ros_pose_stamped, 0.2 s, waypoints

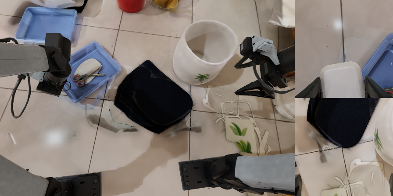R 263 -312 265, 4 46 -89, 91 -38 -15, 98. L 357 316 107, 11 60 -80, 97 -25 -6, 48. Camera 115 -1 621, 30 -9 -95, -11 -99 6
right_pose: {position: {x: 0.2632, y: -0.3124, z: 0.2649}, orientation: {x: -0.816, y: -0.525, z: -0.148, w: 0.188}}
right_gripper: {position: 0.0977}
left_pose: {position: {x: 0.3574, y: 0.3158, z: 0.1073}, orientation: {x: -0.753, y: -0.575, z: -0.235, w: 0.216}}
left_gripper: {position: 0.0478}

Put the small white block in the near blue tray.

right_pose: {position: {x: 0.2632, y: -0.3124, z: 0.2649}, orientation: {x: -0.816, y: -0.526, z: -0.147, w: 0.189}}
right_gripper: {position: 0.0982}
left_pose: {position: {x: 0.3978, y: 0.2969, z: 0.1167}, orientation: {x: -0.738, y: -0.584, z: -0.260, w: 0.216}}
left_gripper: {position: 0.0042}
